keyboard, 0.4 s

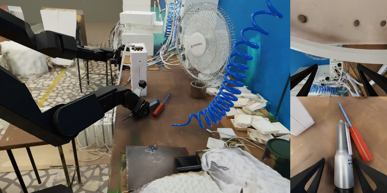R -16 529 835, 44 75 49, 74 0 -67, 76. L -82 420 1213, 98 15 -12, -15 99 -2, 99. Camera 546, 0 48 88, 100 0 0

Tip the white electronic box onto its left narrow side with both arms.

R> a8 r41 s6 i1 e1 l1 x11
